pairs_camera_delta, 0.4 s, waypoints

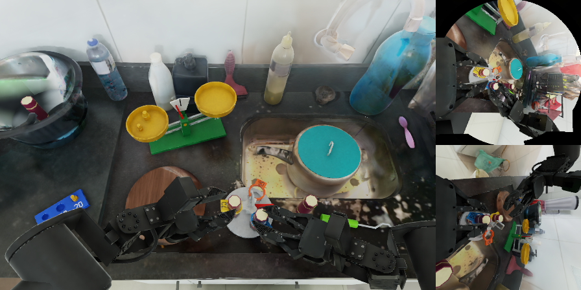R 103 168 622, -77 -19 61, 52 -74 43, 30. L 17 133 595, 72 -5 69, 46 77 -44, 41. Camera 691, 0 -50 -87

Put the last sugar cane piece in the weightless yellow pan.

R: position x=-1 y=+5 z=+0 rotation rx=-0.2 ry=-0.7 rz=+0.3 grip=+13 | L: position x=+0 y=+0 z=+0 rotation rx=+0.2 ry=-0.1 rz=+0.1 grip=+1
